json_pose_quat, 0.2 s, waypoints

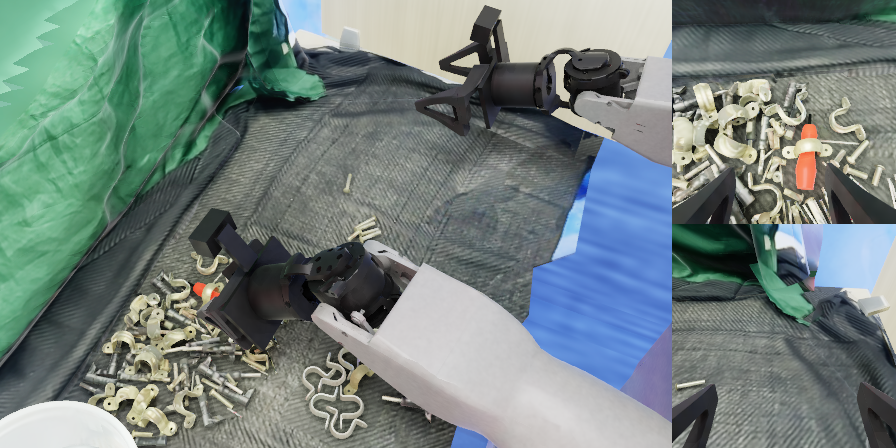R 454 -258 123, 94 -3 -34, -2 -100 3, 89. L 568 140 73, 79 -1 -61, -1 -100 1, 55. Camera 282 434 684, 27 -57 -78, -91 -43 0
{"right": {"position": [0.454, -0.258, 0.123], "rotation": [0.018, 0.819, 0.002, 0.574], "gripper": 0.089}, "left": {"position": [0.568, 0.140, 0.073], "rotation": [0.006, 0.898, -0.002, 0.441], "gripper": 0.055}}

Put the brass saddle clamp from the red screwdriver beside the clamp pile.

{"right": {"position": [0.455, -0.260, 0.125], "rotation": [0.018, 0.818, 0.002, 0.574]}, "left": {"position": [0.582, 0.129, 0.070], "rotation": [0.007, 0.902, -0.001, 0.433], "gripper": 0.056}}
